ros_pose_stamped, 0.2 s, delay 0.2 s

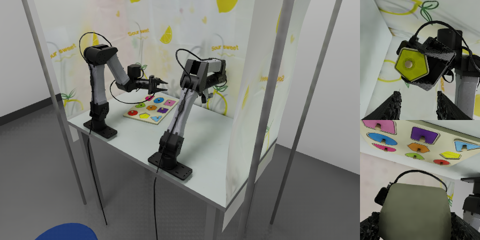R 388 -40 159, -23 82 -53, -91 -38 -18, 59. L 354 78 166, 48 -87 -7, 29 9 95, 34. Camera -633 -763 787, 67 51 -54, 60 -80 0
right_pose: {position: {x: 0.3875, y: -0.0396, z: 0.1592}, orientation: {x: -0.751, y: 0.448, z: 0.354, w: 0.333}}
right_gripper: {position: 0.0594}
left_pose: {position: {x: 0.3542, y: 0.0784, z: 0.1657}, orientation: {x: 0.671, y: 0.288, z: 0.068, w: 0.680}}
left_gripper: {position: 0.0336}

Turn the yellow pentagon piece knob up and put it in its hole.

right_pose: {position: {x: 0.3840, y: -0.0137, z: 0.1736}, orientation: {x: -0.721, y: 0.447, z: 0.391, w: 0.357}}
right_gripper: {position: 0.0187}
left_pose: {position: {x: 0.3547, y: 0.0696, z: 0.1628}, orientation: {x: 0.665, y: 0.294, z: 0.069, w: 0.683}}
left_gripper: {position: 0.0340}
